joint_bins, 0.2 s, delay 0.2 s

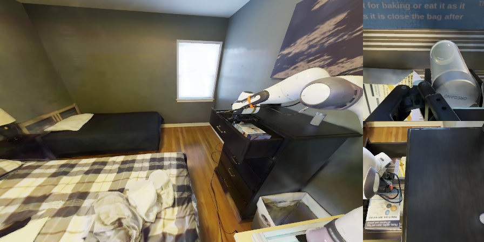R joints 3 35 -3 -94 2 142 -2, 746 6 -133, 21 0 -98, -1 100 0, 44. Camera -47 585 353, 88 -10 -46, -10 -99 2

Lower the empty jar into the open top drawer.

128 128 128 128 128 128 128 13
